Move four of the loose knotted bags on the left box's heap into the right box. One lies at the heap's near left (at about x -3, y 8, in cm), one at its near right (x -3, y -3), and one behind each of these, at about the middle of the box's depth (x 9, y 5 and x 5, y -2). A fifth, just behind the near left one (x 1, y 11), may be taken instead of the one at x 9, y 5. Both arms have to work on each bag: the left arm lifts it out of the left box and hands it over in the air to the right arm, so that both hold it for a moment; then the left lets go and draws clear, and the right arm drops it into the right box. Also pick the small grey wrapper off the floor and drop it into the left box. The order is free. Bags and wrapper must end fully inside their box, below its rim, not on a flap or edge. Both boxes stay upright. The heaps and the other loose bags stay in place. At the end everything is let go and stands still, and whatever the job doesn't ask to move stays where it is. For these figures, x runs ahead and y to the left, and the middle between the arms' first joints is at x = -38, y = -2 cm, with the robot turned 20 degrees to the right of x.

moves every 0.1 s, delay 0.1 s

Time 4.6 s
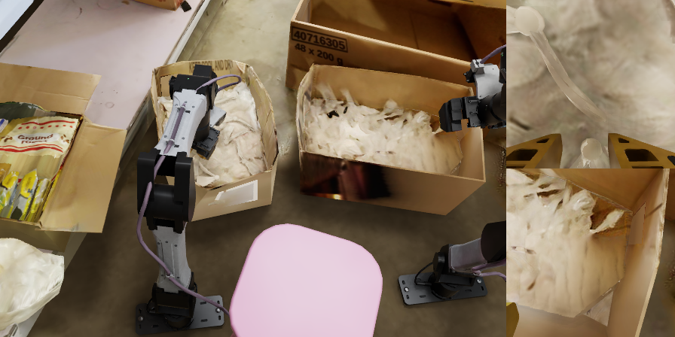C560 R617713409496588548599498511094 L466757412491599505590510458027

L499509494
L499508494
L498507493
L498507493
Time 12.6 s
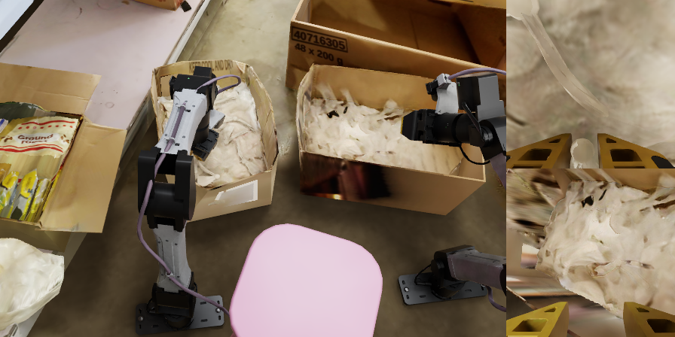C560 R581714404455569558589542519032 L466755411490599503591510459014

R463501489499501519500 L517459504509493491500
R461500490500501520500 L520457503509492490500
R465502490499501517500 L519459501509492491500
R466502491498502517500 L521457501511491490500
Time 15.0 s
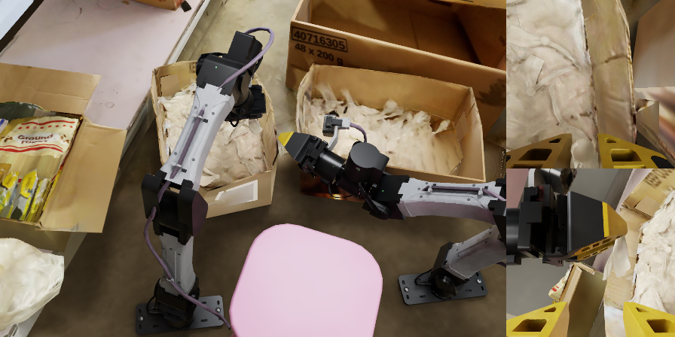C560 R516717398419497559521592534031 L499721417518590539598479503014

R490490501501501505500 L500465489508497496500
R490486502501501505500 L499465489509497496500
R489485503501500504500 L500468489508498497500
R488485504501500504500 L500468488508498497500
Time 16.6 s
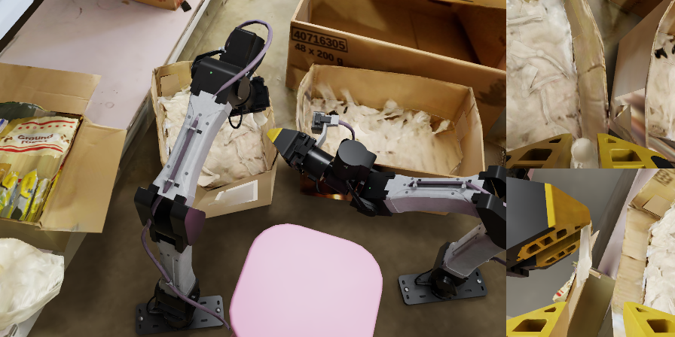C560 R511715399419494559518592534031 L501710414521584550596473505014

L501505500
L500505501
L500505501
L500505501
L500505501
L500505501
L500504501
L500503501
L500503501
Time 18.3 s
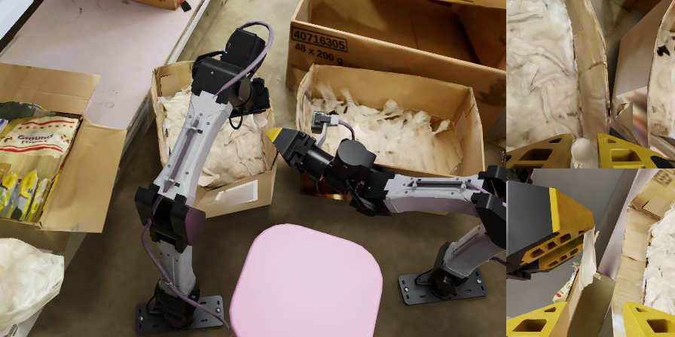C560 R510714400419494559518592534031 L501711414521585548596474505014

R486497512
R492500509
R493502508
R493503507
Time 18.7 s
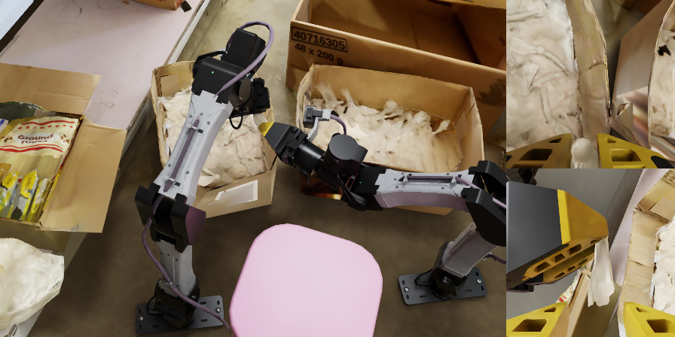C560 R506712402420493559517592535031 L501711414521585548596474505014

R493503508
R494504508
R494503508
R494503509
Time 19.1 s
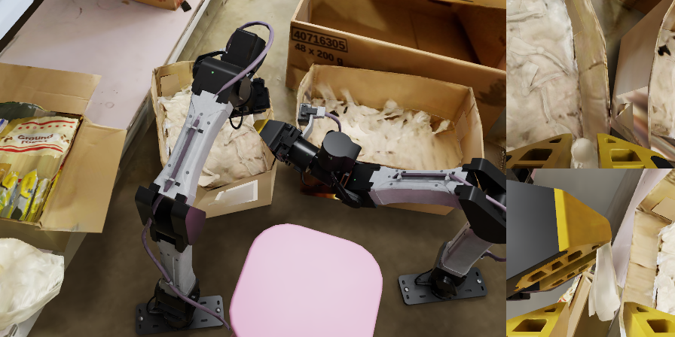C560 R503712404420493559517592535031 L501711414521585548596474505014

R495504508
R498504507
R500504506
R501504505
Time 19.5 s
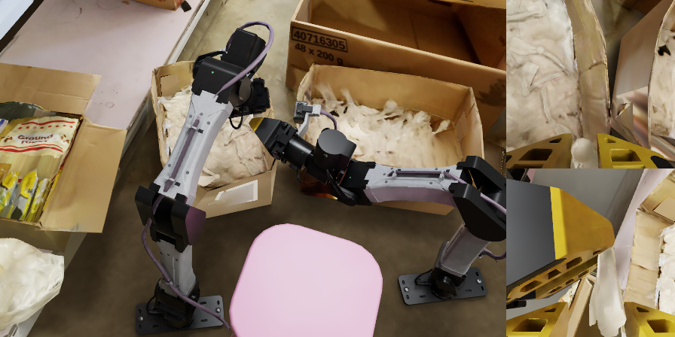C560 R502712404420493559517592534031 L501711414521585548596474505014

R501505505
R502505505
R502504505
R501503503
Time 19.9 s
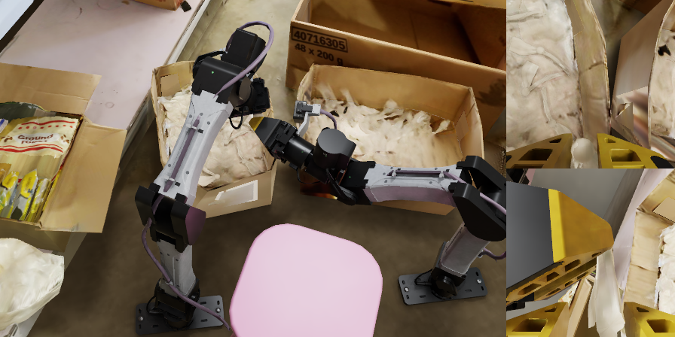C560 R502712405420493559517592534031 L501711414521585548596474505014

R500502501
hold
hold
R500501501500500500468
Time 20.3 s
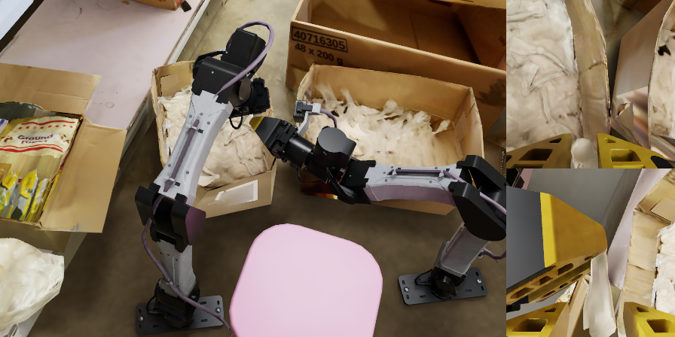C560 R502713405419494559518592534021 L501711414521585548596474505014

R500501501500500500468
R500500501500500501490
R500498500501500501494
R500498500501500501494
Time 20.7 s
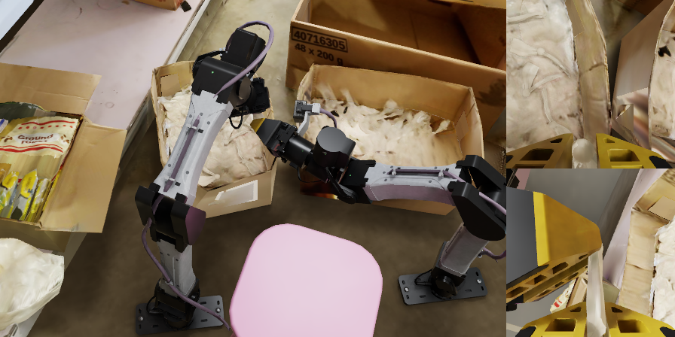C560 R502713406419495559518593533006 L501711414520585549597474505013

R500498500501500500494
hold
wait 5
L500500500499500499514
L500500500499500499514
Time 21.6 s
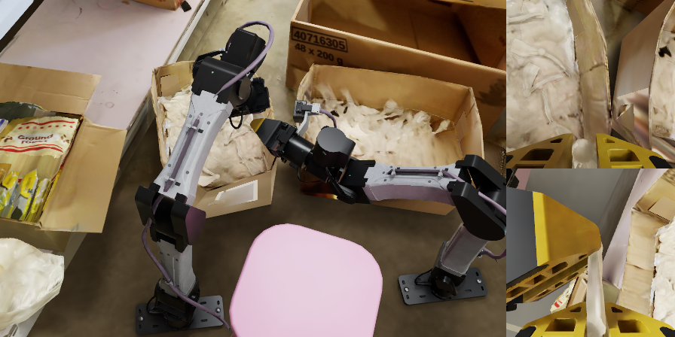C560 R502713406419494559518592534006 L500711414520585549597474505017

L501500500500500499508
L502499500
hold
hold
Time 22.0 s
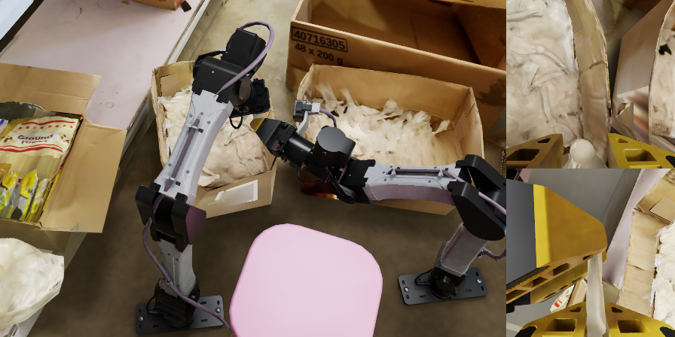C560 R502713406419494559518592534006 L501711414521585548596474505026

L498493497502499499500
L496486493504499498500
L495478488506500497500
L493470484508500496500
L486475482506496497500
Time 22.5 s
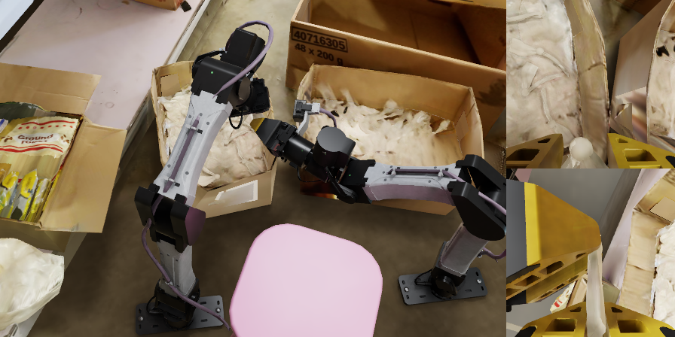C560 R502713406419494559518592534006 L500709413522584550596473504026

L479484483502492497500
R510498495 L474497484496486498500
R519495490 L470507485492481498500
R534493488499501499495 L472512487491479498500
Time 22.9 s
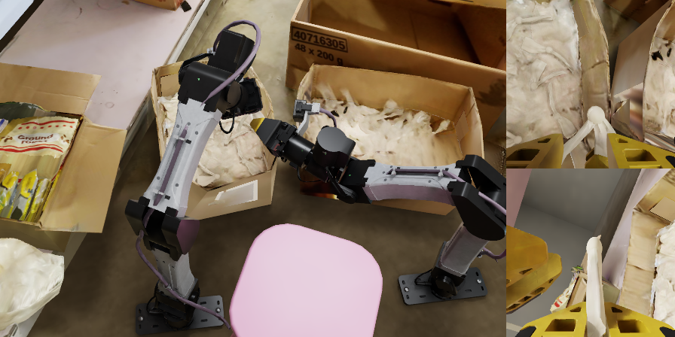C560 R503712405419493558517592535006 L495706409520584551595470512026

R544495487498501498495 L472512487492477499500
R539500490498501497495 L476508488495480500500
R538506493496500495495 L478508488495481500500
R539513496494500492495 L478510488495480500500
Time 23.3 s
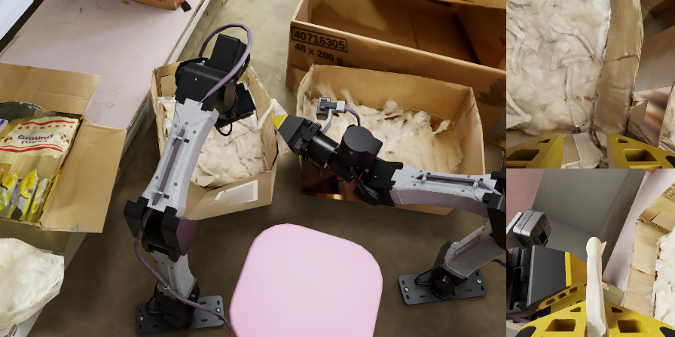C560 R517707403421496561521592533006 L490711406512588545589471534026

R539513497495500492495 L478511488495481500500
R540509498495499493495 L479513488494480500500
R540512500495498492495 L480514487494480500500
R537515500495498492495 L482514488495480500500
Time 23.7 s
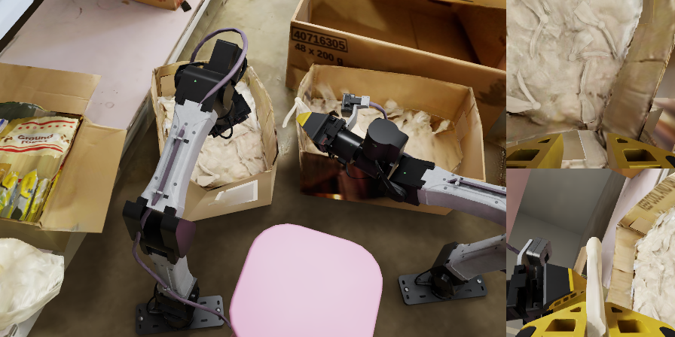C560 R530707405422504563527592528006 L487715405506591541583473548026

R536517500495498492495 L484515488494480500500
R536520501495497491495 L484516489494479500500
R534520502495497492495 L485515489495481501500
R533521503495497492495 L486517490494480501500
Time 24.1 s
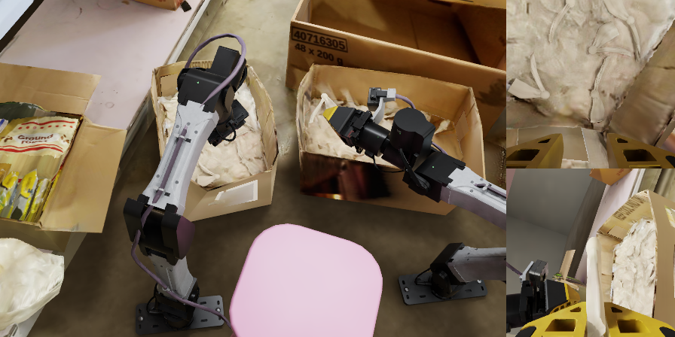C560 R545708409425512565535591523006 L485722403501594533572477565026

R533523503495496491495 L487517490494480501500
R531522503495496491495 L488517490494481501500
R530520503496496492495 L490520490493480501500
R530517504496495492495 L491522491493480501500
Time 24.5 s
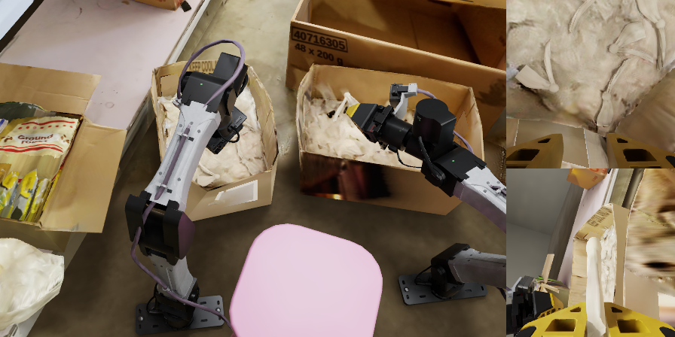C560 R556713413427522565542589517006 L484726401498596528562479576026

R528514504497495493495 L491522492493481502500
R527511505499495494495 L492523493492481502500
R527511506499495494495 L494525494491480502500
R525514507498495493495 L495527494491481502500
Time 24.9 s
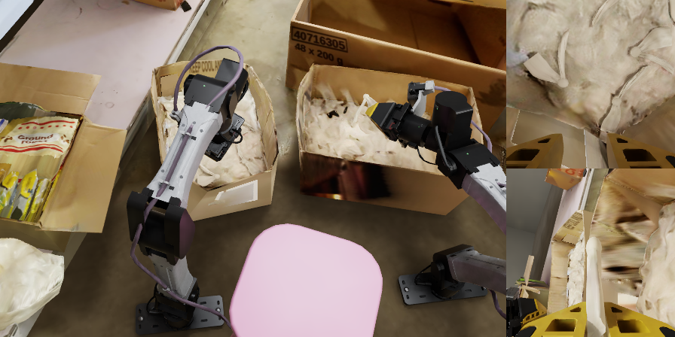C560 R569718417430530565549586512006 L483731400495598522548483586026

R524519508497495493495 L495528493490481502500
R524521509498495493495 L496527493490481502500
R522521509498496493495 L497526494491482502500
R520526508498496493495 L498528493490481501500
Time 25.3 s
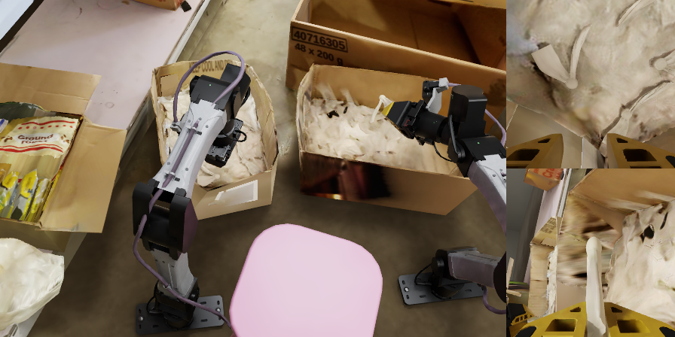C560 R579725421433539563555583507006 L483738399492599513532491594026

R518527508498496493495 L498527493490482500500
R516528507498496493495 L499526494491483500500
R509521503498496495495 L498520495493487500500
R504519500499497496495 L497517496494488501500
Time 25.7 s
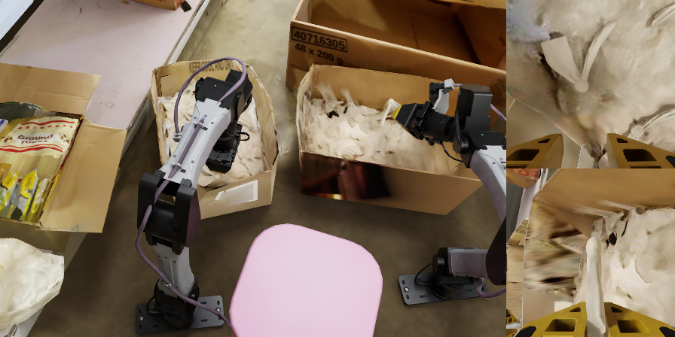C560 R585732425435545562561579506006 L483744398491600504518498598026

R502519498499497497495 L497516496494489501500
R502523498497498497495 L496517496494489501500
R502527498496499497495 L496517496494490501500
R501528496495499498495 L496515496495492501500
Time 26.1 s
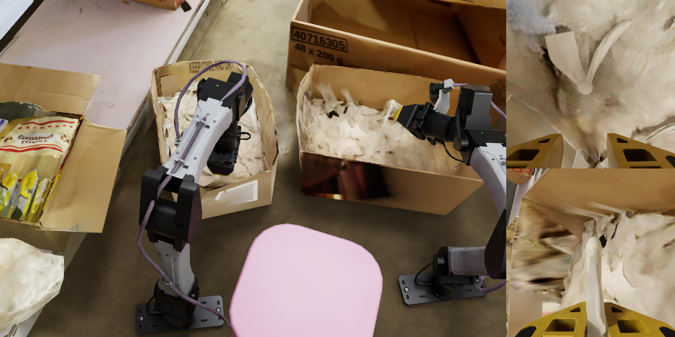C560 R586734426436546561563577509006 L483746398491600500510500599026

R502528495495500498495 L496513496495493501500
R502527496495500498495 L496513496495493501500
R502527496495500498495 L496513496495494501500
R503527496494501497495 L496513496495494501500
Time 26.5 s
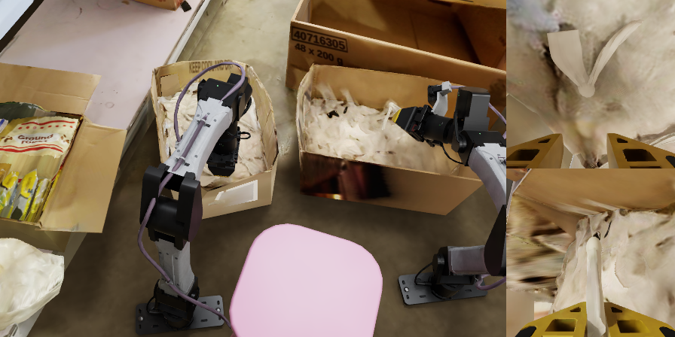C560 R586737426436547561564576509006 L484748398492600498505502600026

R503526495494501498495 L496512496495495501500
R502523495495501498495 L496511496496496501500
R502521494495501499495 L496510496496497502500
R501519495495501499495 L496509496496497502500
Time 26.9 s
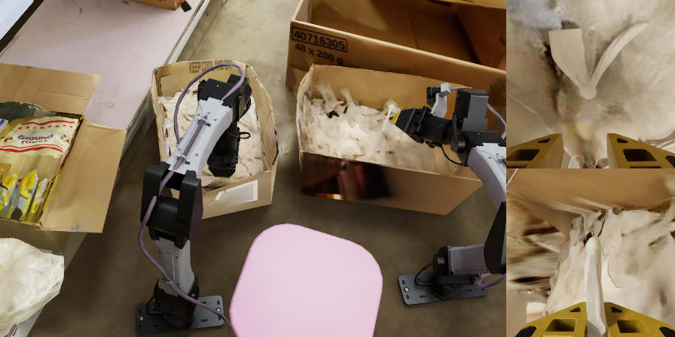C560 R587739427437548561565576508006 L484749398493600497503503600026

R501519495495501499495 L495508496496497502500
R501518495495501499495 L495508496497498502500
R501515495496500499495 L496506497497498501500
R500509497 L497504498
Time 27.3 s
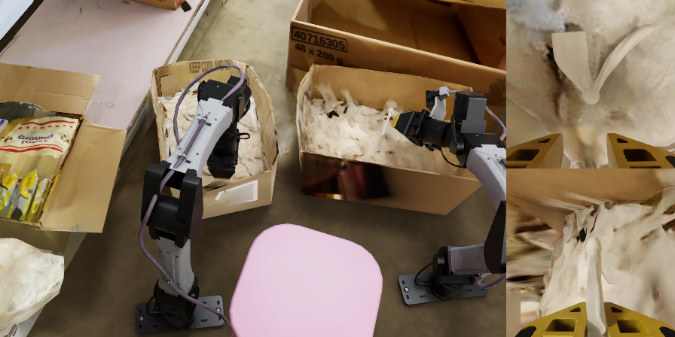C560 R587742426437550560566575506006 L483751397492599494501506600026

R500504498 L498502499
R500503499
hold
hold
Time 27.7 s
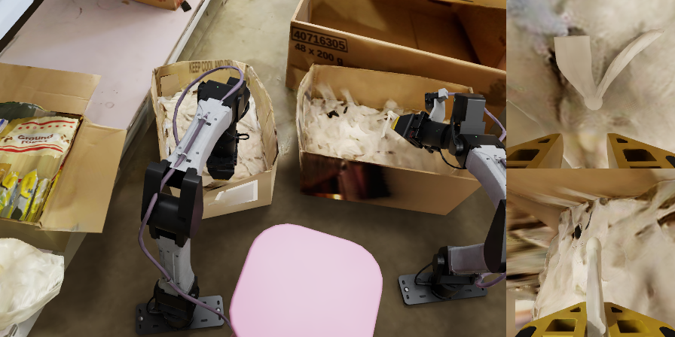C560 R587743425437551559566575505006 L483751397491599494501506600026

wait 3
R500500499499500500527 L497506502500498500500
R500500499499500500527 L495511504500496500500
R500499500500500500517 L495514504500495500500
R500498501 L497513503500497500500
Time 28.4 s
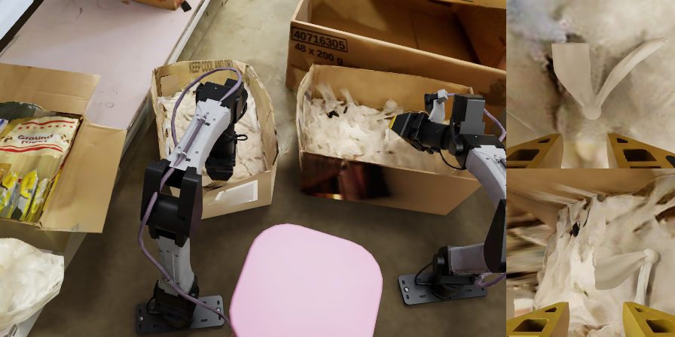C560 R587744425437551559566575505031 L481754398492599494497506600026

L500512501
L500511501
L501509501
L501507501
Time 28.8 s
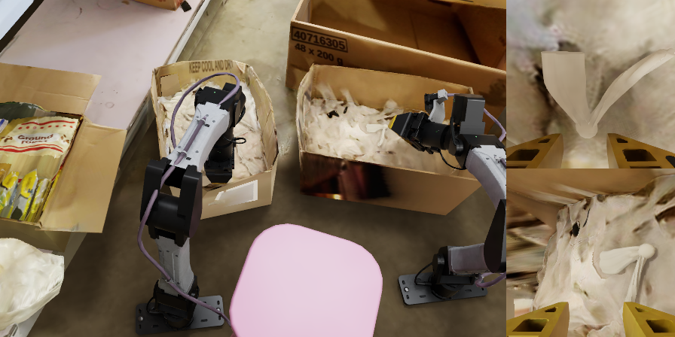C560 R587744425437551559566575505031 L481757398492599493496506600026

L501507501
L501506500
L501506500
L501504501
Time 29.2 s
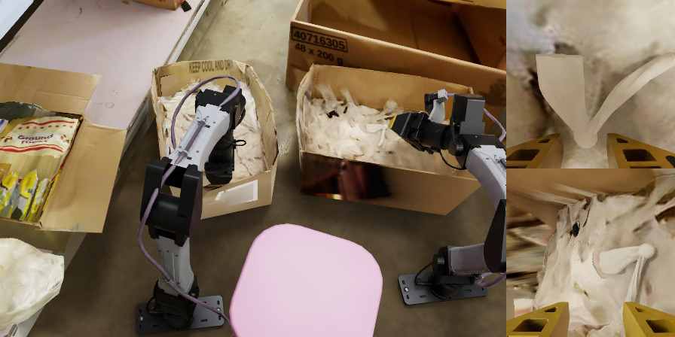C560 R587744425437551559566575505031 L481759398491599493496507600026

L501503501
L501503501
L501503501
L501503501
L501502501
L501502501
L501502501
L501502501
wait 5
R500493499500499501500 L500501501500500500483
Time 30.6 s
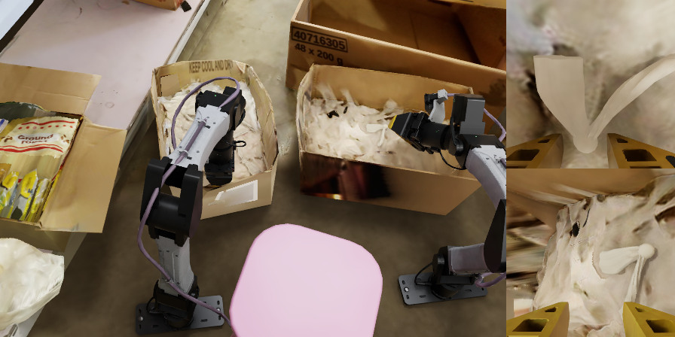C560 R587744425437551559566575504031 L481760398491599493496507600026

R501488497499499501500 L500501500500500500483
R498479495498497501500 L500501498499500501492
R494473494499496502500 L500501496
R488468494500495502500 L500501496
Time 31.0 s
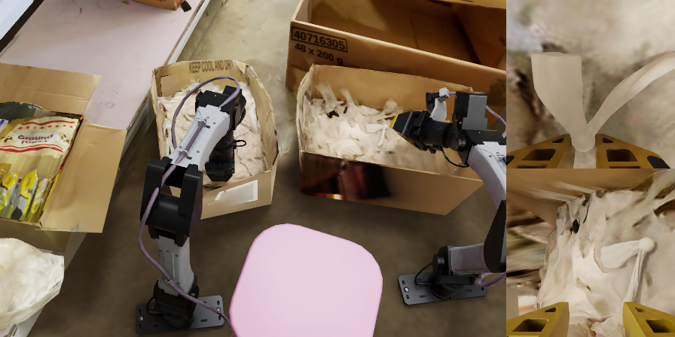C560 R587739424437555556566575501031 L481760399491600495496505600011

R482468492499494503500 L499501496
R477468491499493503500 L501490499499501501500
R473470490498493504500 L502479500500503501500
R472473491497494504500 L503474502503510501500
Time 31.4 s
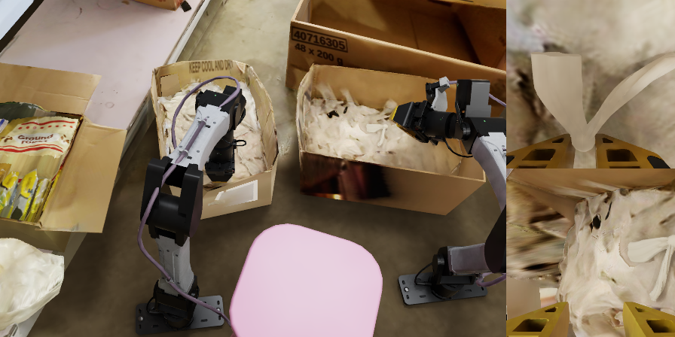C560 R583731423434555552566575503031 L480759397490599491496509600011

R471476491495495504500 L505470510509516500500
R471478492495495504500 L506466513513523501500
R471481493494496503500 L504463513514526502500
R472483494493496503500 L502460512515528503500
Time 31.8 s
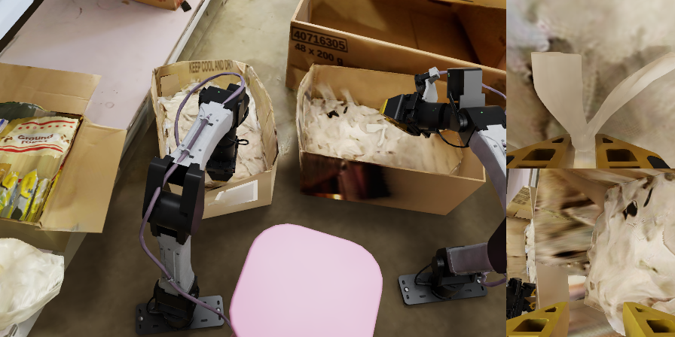C560 R573723420429555545563578505031 L482757398488599494514507599011

R471483494493497502500 L502456513517529502500
R471484494493497502500 L502453513518529502500
R471485494493497502500 L503452513519529502500
R471486494493497502500 L504452514519529502500
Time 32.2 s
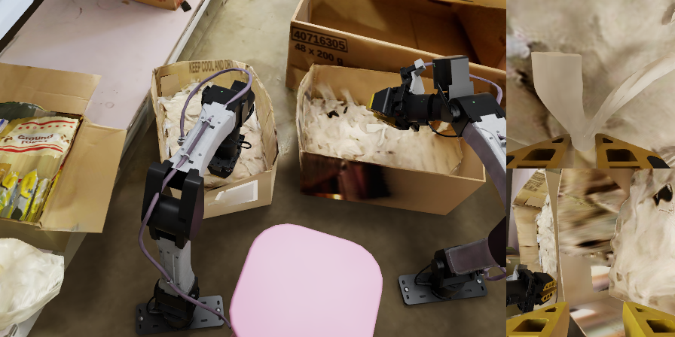C560 R565717419427556539562578504031 L483752399487599503535502593011

R471486494493497502500 L505452513519529502500
R470487494493497502500 L505452513518529502500
R470487494493497502500 L506452512518530502500
R470488494493497502500 L506452512519530502500
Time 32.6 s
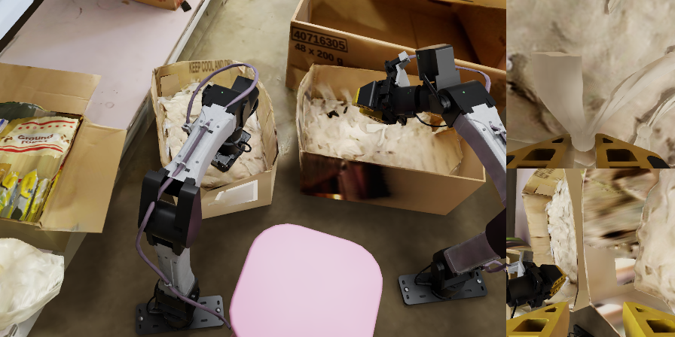C560 R556713418424556533561579503031 L485746401489598514558495581011

R470488494493497502500 L507452510519529502500
R469489494493497502500 L507451509519529503500
R469489493493497502500 L508451508518529503500
R469490493493497502500 L508451508519529503500
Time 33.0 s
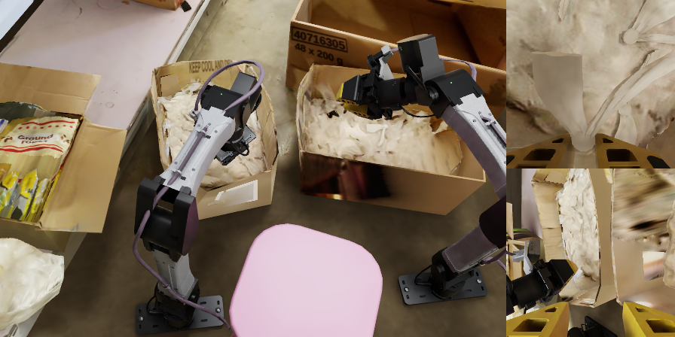C560 R547708417422556527559581502031 L488741403493597524578490562011

R469491493492497502500 L508450508519529502500
R468492494492497501500 L509450506519529502500
R468492494492497501500 L510450505518529502500
R467493494493497501500 L513450504518529501500
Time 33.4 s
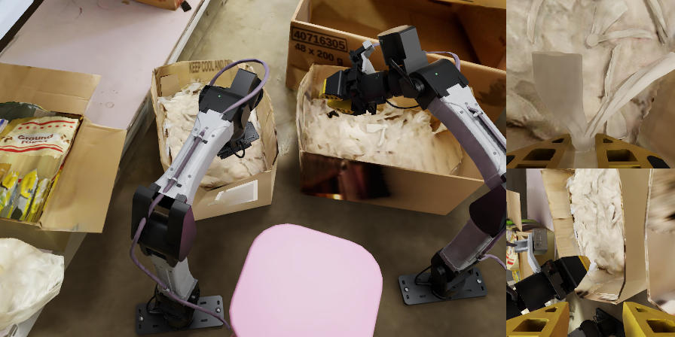C560 R536704416420557519558582500031 L490736405499594534593488536011

R467494494493497501500 L514450504518530500500
R467495493493497501500 L514450502518530500500
R468497494493497501500 L514450501518530500500
R477499494494498501500 L511454500516522499500
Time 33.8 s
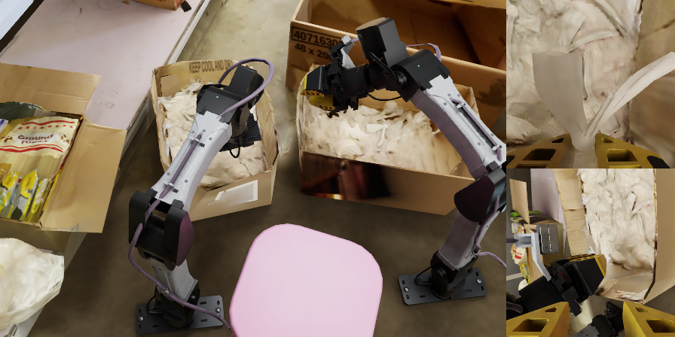C560 R527702415418556514557582500031 L493732406506592539598488513011

R479501495494498501500 L511454499516521498500
R480502495494498500500 L511454499516519498500
R479502494495498500500 L512454499516519498500
R482503493495498500500 L510455499515515497500
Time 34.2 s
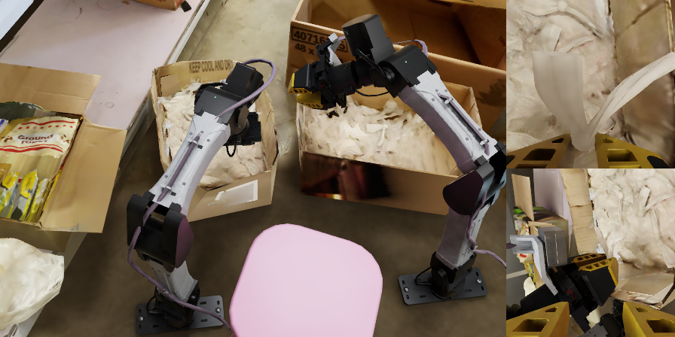C560 R521702416418556511556583498031 L495729407512590542599489496011

R485504494496499500500 L508456498514514497500
R487503495496499500500 L507458498514512497500
R486504495497499500500 L506458498514512497500
R486505496497499500500 L506459498514511497500
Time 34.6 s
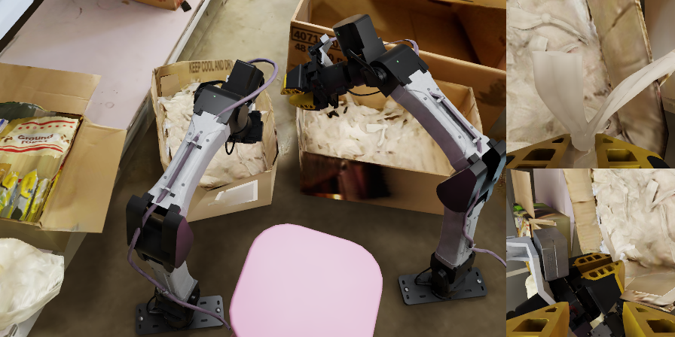C560 R518702415417556510556583497031 L497728407515589542599489486011

R488505495 L505460498513509496500
R489503497 L504460498513508496500
R489503497 L504459498513508496500
R490502497 L503460498513507496500
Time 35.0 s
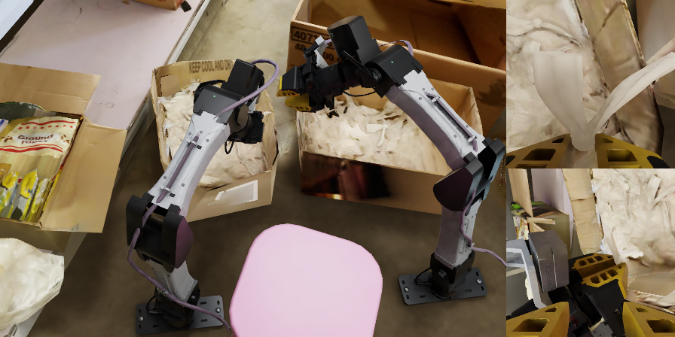C560 R516703415418556509556583496031 L498727407518589542597490480011

R491503497 L502460498513506496500
R493503497 L501462498513504496500
R493503497 L501462498513503496500
R493502497 L500462497512503496500
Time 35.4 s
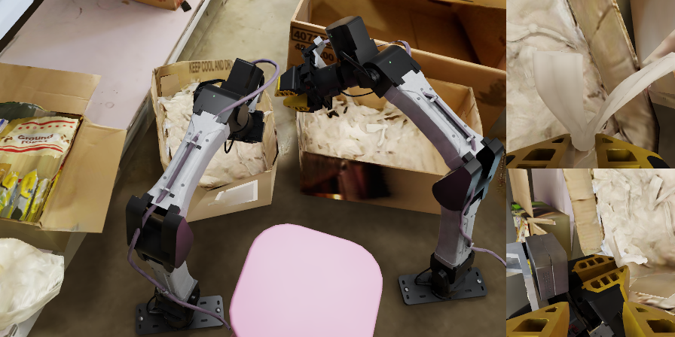C560 R516703415418556509556583496031 L498725407520588544597490477011

R493502497 L500464497511503496500
R495502497 L500468497510502497500
R497501499 L500480498506501498500
L501493500
